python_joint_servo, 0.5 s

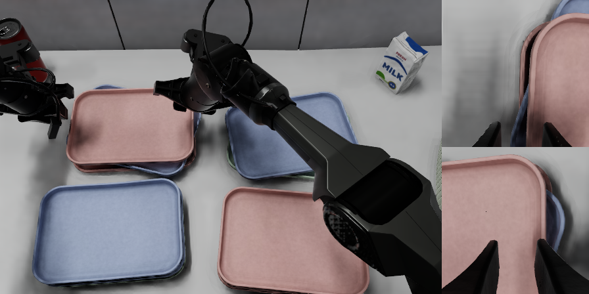R joints 36 137 -125 1 52 38, 468 53 102, 39 32 -86, 4 -94 -33, 23. L joints 10 119 -87 -16 53 8, 459 296 81, 21 -21 -95, 8 -97 23, 23. Camera 16 -11 724, 50 1 -87, -1 -100 -1
right.servo_j([0.635, 2.394, -2.175, 0.024, 0.906, 0.661])
right.gripper.move(0.023)
left.servo_j([0.181, 2.074, -1.523, -0.286, 0.925, 0.134])
left.gripper.move(0.023)

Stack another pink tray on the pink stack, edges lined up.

right.servo_j([0.630, 2.419, -2.172, 0.021, 0.905, 0.647])
right.gripper.move(0.024)
left.servo_j([0.164, 2.063, -1.515, -0.302, 0.936, 0.143])
left.gripper.move(0.024)
